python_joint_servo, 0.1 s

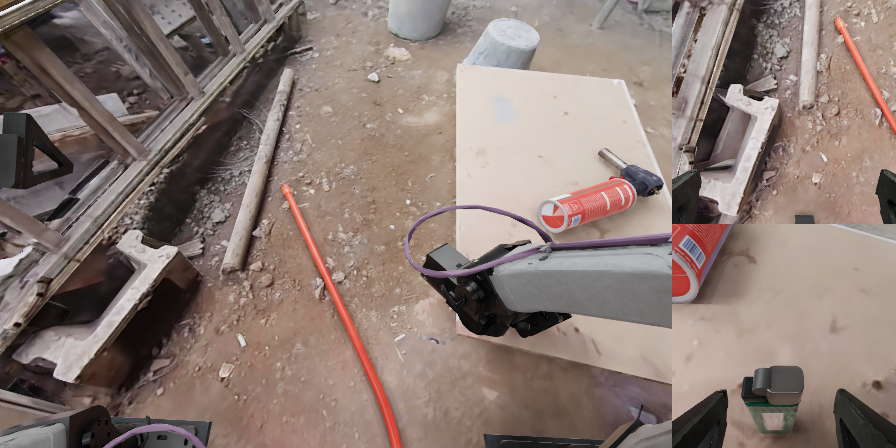R joints 34 105 40 -44 61 109, 248 -322 48, 36 -81 -46, -91 -42 3, 54. L joints 14 75 91 -79 5 12, 276 362 300, 47 2 -88, 1 -100 -1, 90. Camera 65 6 553, 51 3 -86, 4 -100 -2
right.servo_j([0.591, 1.832, 0.706, -0.761, 1.069, 1.900])
right.gripper.move(0.054)
left.servo_j([0.237, 1.305, 1.584, -1.371, 0.090, 0.206])
left.gripper.move(0.090)

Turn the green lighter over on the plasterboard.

right.servo_j([0.594, 1.834, 0.706, -0.757, 1.087, 1.911])
